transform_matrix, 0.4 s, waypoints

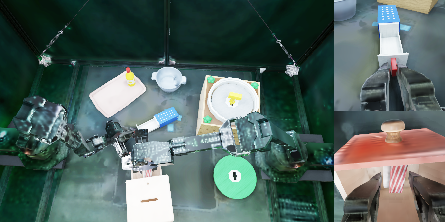R -77 52 54, 0 -2 -100, 17 -98 2, 42. L 70 116 21, 48 -81 -34, -86 -51 0, 8. Camera -232 -27 927, 41 2 -91, 5 -100 1
right matrix: 0.985 0.174 -0.002 -0.077 0.174 -0.985 -0.016 0.052 -0.005 0.016 -1.000 0.054; gripper: 0.042
left matrix: 0.174 -0.861 0.478 0.070 -0.291 -0.509 -0.810 0.116 0.941 0.002 -0.339 0.021; gripper: 0.008

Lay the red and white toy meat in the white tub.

right matrix: 0.984 0.176 -0.001 -0.077 0.176 -0.984 -0.016 0.052 -0.004 0.016 -1.000 0.048; gripper: 0.043
left matrix: 0.173 -0.861 0.478 0.070 -0.290 -0.509 -0.810 0.116 0.941 0.001 -0.338 0.021; gripper: 0.000
